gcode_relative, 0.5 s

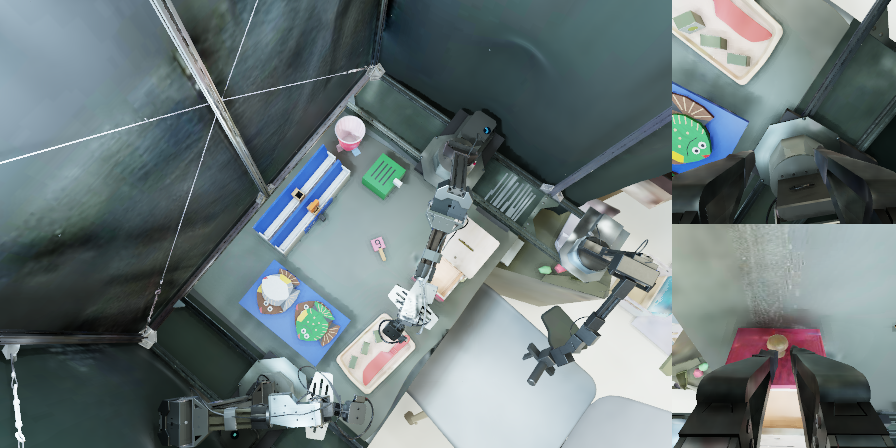R -168 -28 88, -3 -36 -93, 100 -4 -2, 9. L -103 365 234, 0 0 -100, -50 86 1, 52. Camera -40 195 1511, 14 -17 -97, -78 -62 -1

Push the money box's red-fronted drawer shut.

T1 G91 G1 X-1.6 Y0.0 Z-10.2 A-1.1 B-0.3 C-1.4 S8.6
T2 G91 G1 X0.0 Y0.0 Z0.0 A0.0 B0.0 C0.0 S52.3
